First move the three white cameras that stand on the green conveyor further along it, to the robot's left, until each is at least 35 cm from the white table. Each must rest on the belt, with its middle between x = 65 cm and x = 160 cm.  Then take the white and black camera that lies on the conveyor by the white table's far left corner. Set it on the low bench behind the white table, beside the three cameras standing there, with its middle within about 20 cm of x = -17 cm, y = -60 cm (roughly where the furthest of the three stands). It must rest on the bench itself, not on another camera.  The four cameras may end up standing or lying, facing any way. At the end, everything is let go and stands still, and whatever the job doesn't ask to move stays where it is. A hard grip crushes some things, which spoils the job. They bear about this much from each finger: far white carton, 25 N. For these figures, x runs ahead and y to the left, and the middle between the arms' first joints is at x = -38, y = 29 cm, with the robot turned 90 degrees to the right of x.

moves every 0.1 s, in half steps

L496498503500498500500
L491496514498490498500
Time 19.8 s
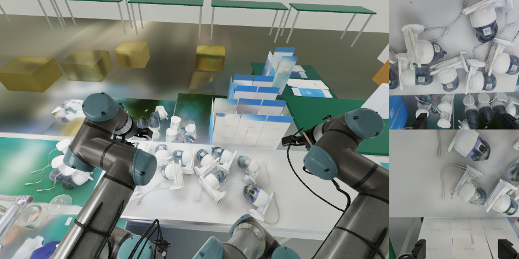C546 R602642363501587549400499504088 L441643370501589546400498506088

L478492531496478499500
L459488551493462497500
L439484574491446496500
L417484594489430494500
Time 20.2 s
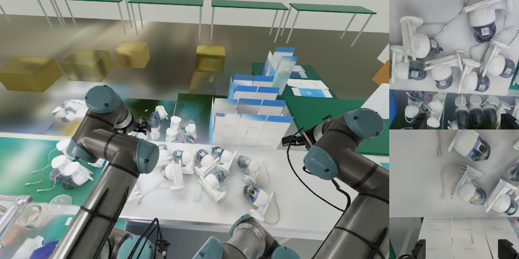C546 R602642363501587549400499504088 L437642375496590544400499492088

L395488615489416494500
L370496633489402494500
L342510644489390494500
L315526652489382494500
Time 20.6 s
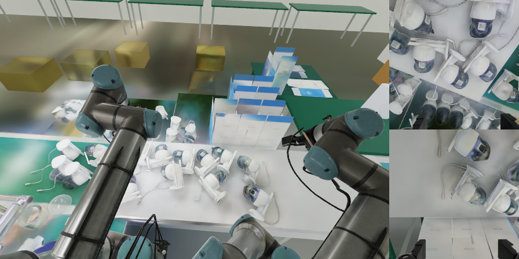C546 R602642363501587549400499504088 L423641390483592535411500455088

L284544654491374496500
L326540617493402497500
L305558613494398499500
L281578606495394503500
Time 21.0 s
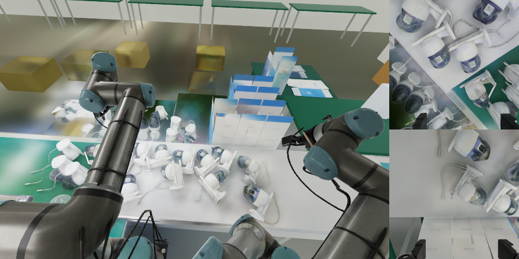C546 R602642363501587549400499504088 L400646406471594521440499420088

L322568579496416503500
L289590576497406505500
L262610565497398507500
L306592548497418507500
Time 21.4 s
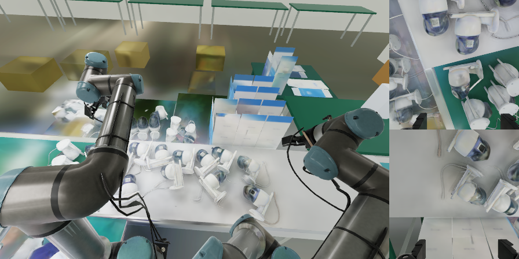C546 R602642363501587549400499504088 L380654415465593508471497404088

L277616537498410509500
L257636521498406511500
L304612511498424509500
L285632497498418511500
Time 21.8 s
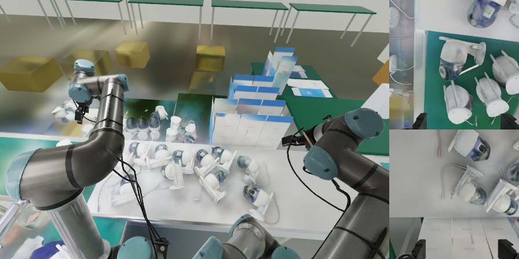C546 R602642363501587549400499504088 L350670420461592491512496401088

L278644480498416513500
L322618479498434511500
L313630464498430513500
L315636452499432515500
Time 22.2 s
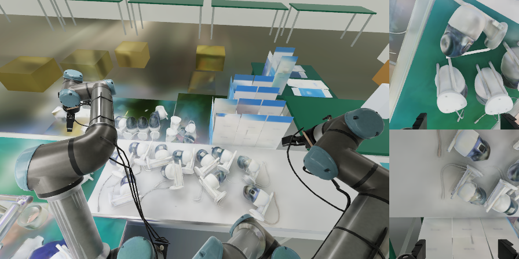C546 R602642363501587549400499504088 L329683418462590480539496408088

L315640442497432515500
L328636437497436515500
L355618440497446513500
L392590452498460509500
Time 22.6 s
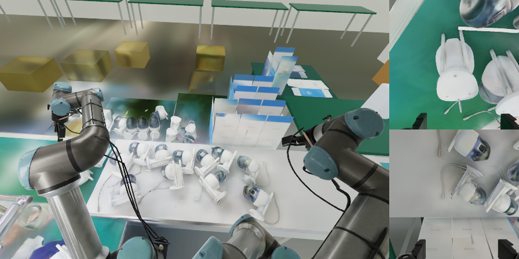C546 R602642363501587549400499504088 L308699412463588469562499422088

L432560467499474506500
L459536480499486504500
L479518488500494502500
L489510494
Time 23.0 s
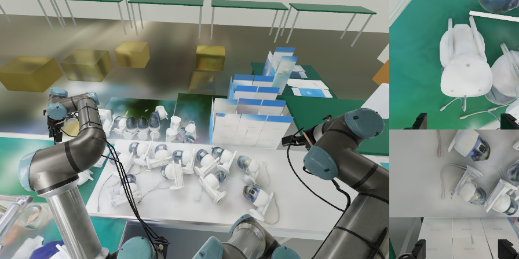C546 R602642363501587549400499504088 L300706408464587465570500429088

L493504497
L498504498
L500504498
hold
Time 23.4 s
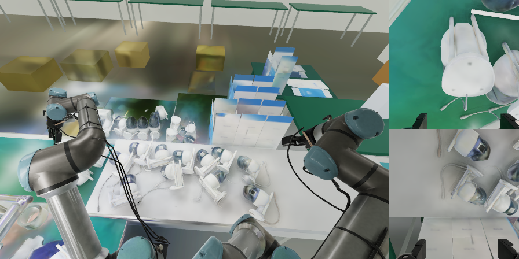C546 R602642363501587549400499504088 L299706408464587465570500429088

hold
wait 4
L507510503
L513520503498498500500
L517528505
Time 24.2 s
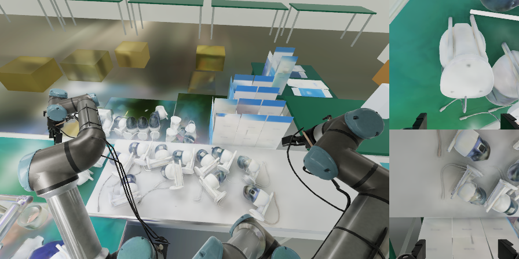C546 R602642363501587549400499504088 L300708408464587465570500429088

L522534506
L524540505
L519544504
L515546503
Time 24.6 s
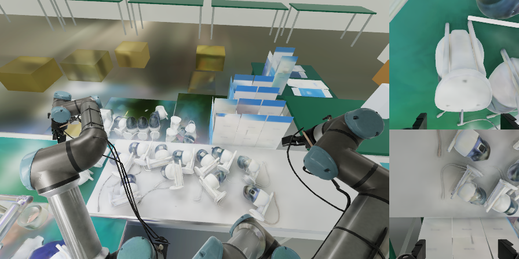C546 R602642363501587549400499504088 L302712408465586464571500429088

L509546502
L504548501
L502542502
L502534502
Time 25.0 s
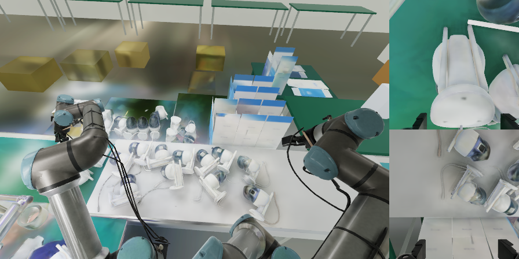C546 R602642363501587549400499504088 L303718408465586464571500429088

L502524502
L500516502
L500510502
L500506502500498498460
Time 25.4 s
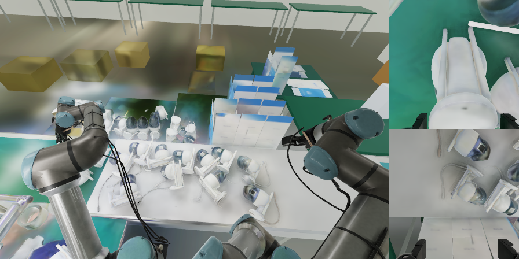C546 R602642363501587549400499504088 L303720408465586464571500429088

L500502502500498498460
L500500502500498500460
L500498500
L500498500500500500460
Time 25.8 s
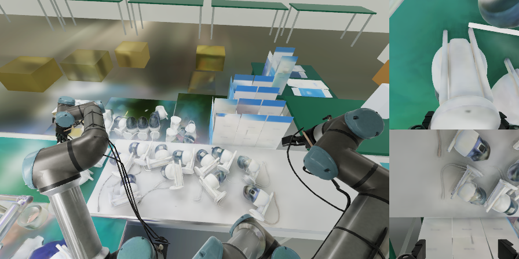C546 R602642363501587549400499504088 L303720409465586464571499430072

L500500500500500500460
L500500500500500500460
L500500500500500500460
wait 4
L487460505
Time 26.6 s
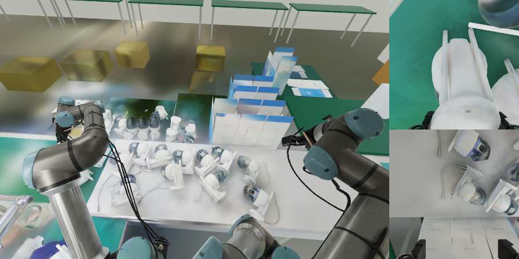C546 R602642363501587549400499504088 L303720409465586464571499430072

L473420509
L473422508
L478436504
L486460503
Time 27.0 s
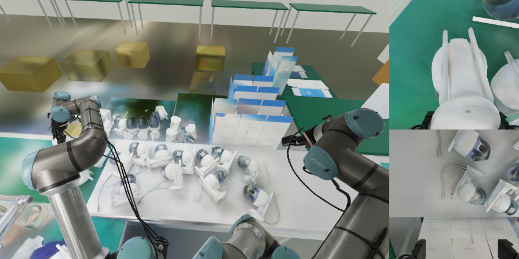C546 R602642363501587549400499504088 L301712410465586464572499430072

L492480502
L496490501
L498496500
hold
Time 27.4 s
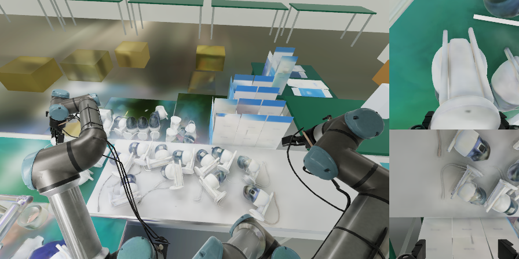C546 R602642363501587549400499504088 L300710410465586464571499430072

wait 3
L498502500500502500490
L489504506502506498490
L476508513503514495490
L460514522505522493490
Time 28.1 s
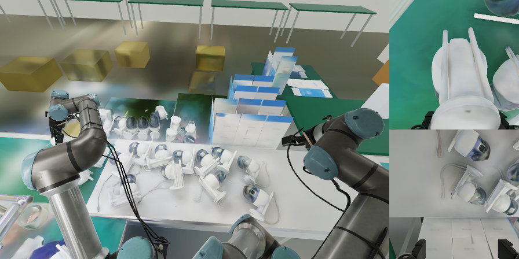C546 R602642363501587549400499504088 L299710410465587465570499428072

L444516534506532491490
L427518541506540491490
L414520548506550491490
L400520551506556491490
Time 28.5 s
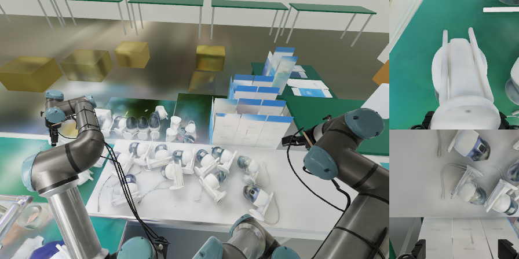C546 R602642363501587549400499504088 L291713415464589472557498418072

L390520551507562493490
L382520551507566494490
L379518547506568499490
L376514544505570503490
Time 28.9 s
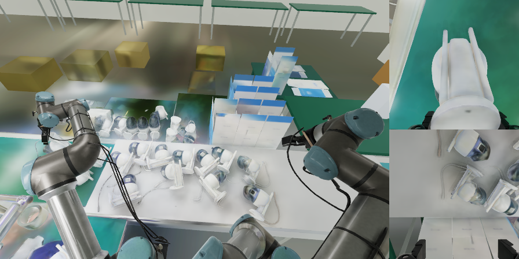C546 R602642363501587549400499504088 L277715421460591485534499406072

L379510539504570507490
L382506532502566510490
L391504526500562512490
L400502520500556512490
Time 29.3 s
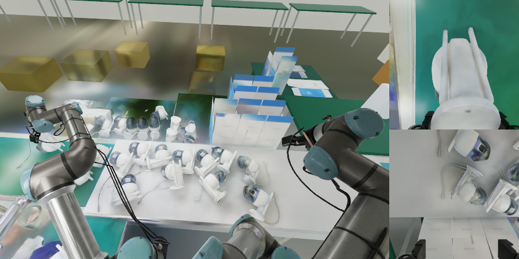C546 R602642363501587549400499504088 L263716425455589498506501400072

L415500515498550513490
L431498510498540511490
L450498506500530508490
L468498504499518506490
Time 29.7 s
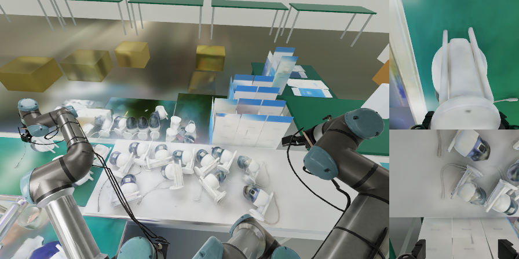C546 R602642363501587549400499504088 L254717426451587506488500401072

L482498504501510504490
L490498502
L495498503
hold
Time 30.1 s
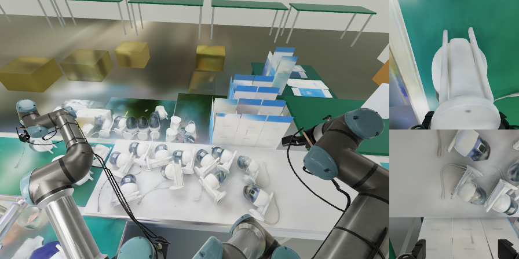C546 R602642363501587549400499504088 L252717426451587507485500401072

hold
hold
hold
L502510500
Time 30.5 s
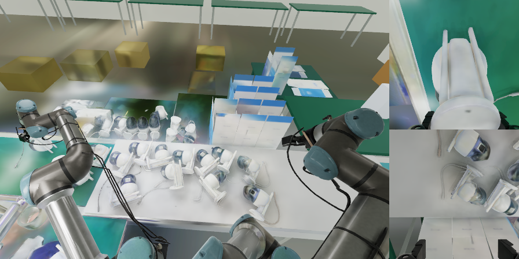C546 R602642363501587549400499504088 L252716426450586508485500401072

L502522500
L502524498
L504522497
L502516498500500498514
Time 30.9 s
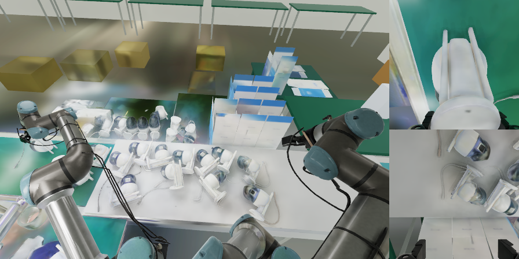C546 R602642363501587549400499504088 L252718426450586508485500401072

L502510500500500498509
L502506500500500498509
L502504500500500500509
L502502500500500500508
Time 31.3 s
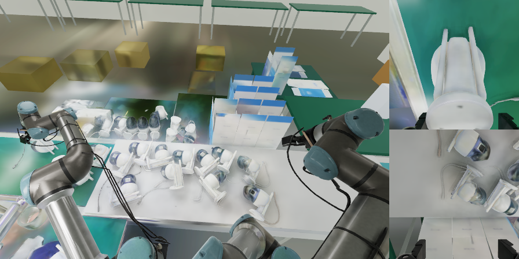C546 R602642363501587549400499504088 L252719426451587508485500401082

hold
hold
L500496500
L500494500
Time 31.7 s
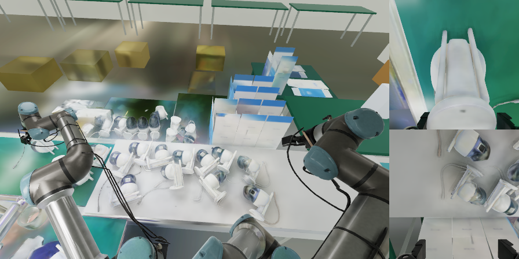C546 R602642363501587549400499504088 L252720426451587508485500401081

L500494500
L500496500
hold
hold
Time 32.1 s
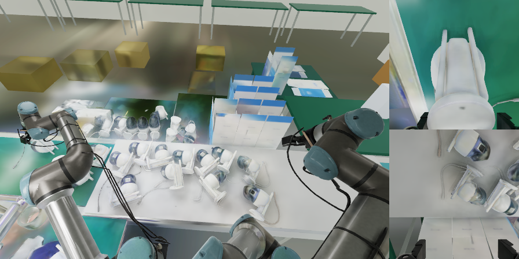C546 R602642363501587549400499504088 L252719426451587508485500401081

L518460498500500500507
L536420495500500500507
L565394491500500500507
L591378486500500500507
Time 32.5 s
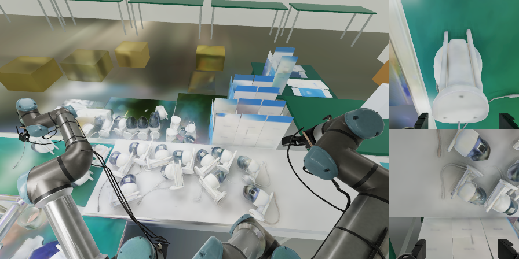C546 R602642363501587549400499504088 L255714426451587508485501401085

L579406488
L559436490
L536464495
L518484496
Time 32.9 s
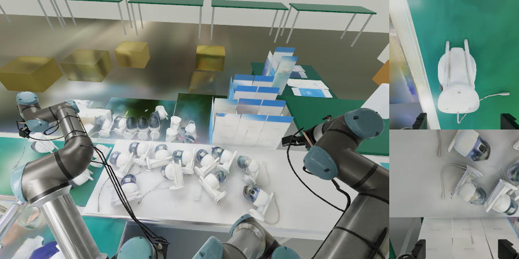C546 R602642363501587549400499504088 L264702424451587508485501401087

L508494498
L504498499
hold
hold
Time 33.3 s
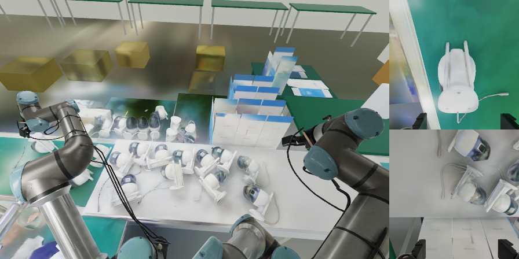C546 R602642363501587549400499504088 L265702424451587508485501401087

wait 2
L504502497500498498500
L514504489500492498500
L534508475499482494500
L557510458499470494500
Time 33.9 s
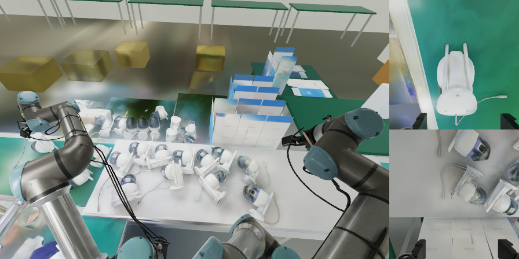C546 R602642363501587549400499504088 L266702423451587506488501401087

L581512437500460492500
L601516416500450492500
L620518396498442492500
L634520377499436494500
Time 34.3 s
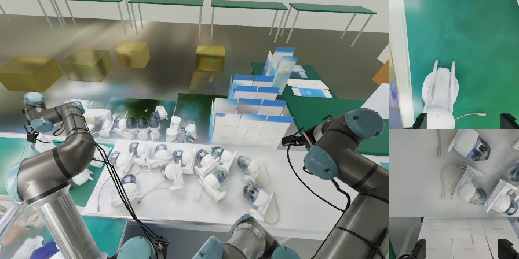C546 R602642363501587549400499504088 L275704416454589499504501400087

L643522361498432498500
L645524350496432501500
L642524345497434505500
L634524348495440507500
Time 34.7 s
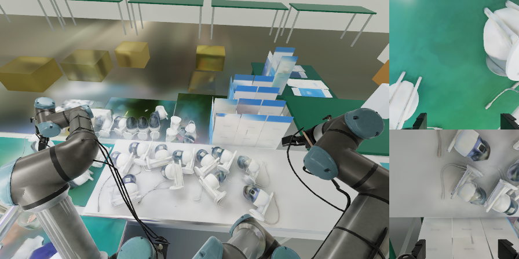C546 R602642363501587549400499504088 L292706400457589485532500405087

L620522359496448509500
L600518380496456509500
L573514408497468507500
L547510439499480504500
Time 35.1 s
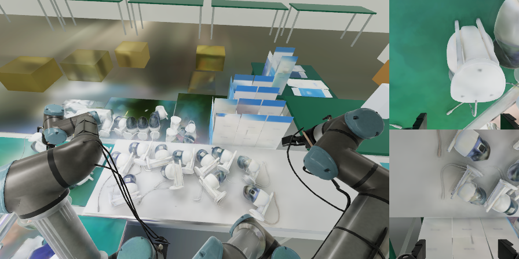C546 R602642363501587549400499504088 L307709383458587474552500415087

L527506464498488502500
L514504481500494500500
L508502490
L503500495
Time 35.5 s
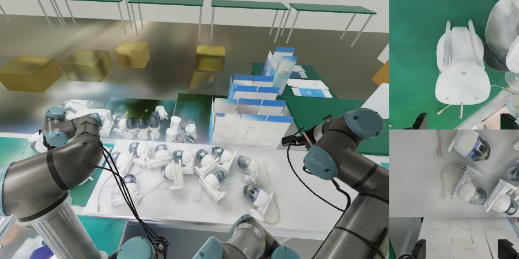C546 R602642363501587549400499504088 L309709380458587472555500417087

hold
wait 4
L504510501
L509522506498498502500
L512528508
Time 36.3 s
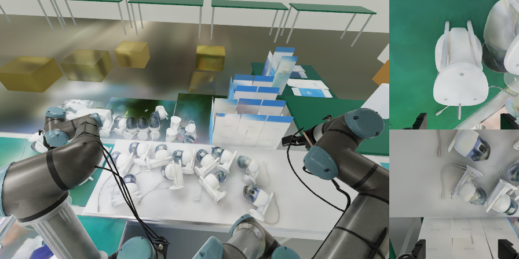C546 R602642363501587549400499504088 L310710379459587472556500417087

L510538508
L507544507
L505548503
L502550502
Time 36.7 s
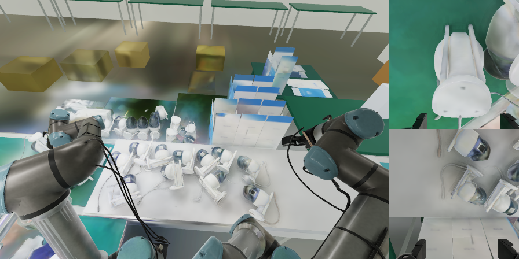C546 R602642363501587549400499504088 L311714380458586472557500418087

L502546502
L500536502
L500528502
L500518502
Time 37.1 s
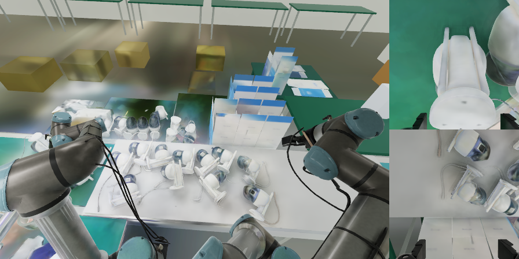C546 R602642363501587549400499504088 L311718380458586472557500418087

L500512502
L502508502500500500460
L502506502500500500460
L502506502500500500460
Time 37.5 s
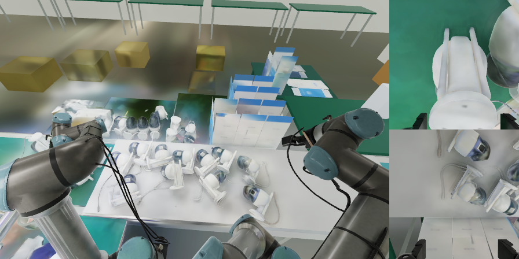C546 R602642363501587549400499504088 L311719380458586472557500418082

L500504502
L500502500500500500460
L500502500500500500460
L500502500500500500460
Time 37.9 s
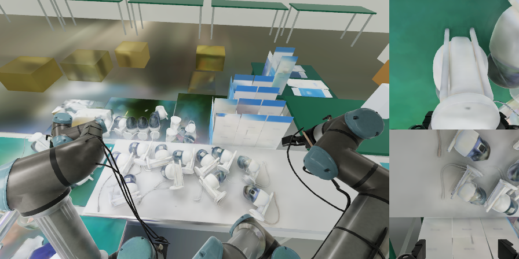C546 R602642363501587549400499504088 L311719380458586472557500418072

L500502500500500500460
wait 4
L488462502
L475422507
L475422507
L476430505
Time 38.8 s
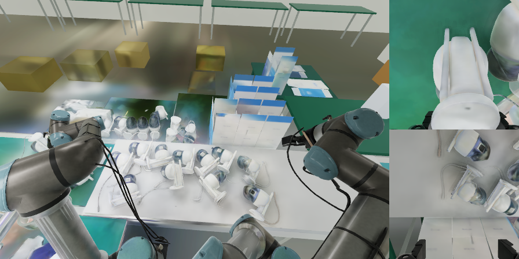C546 R602642363501587549400499504088 L309714381458586471556500417072

L484452503
L492470500
L496484499
L498494500
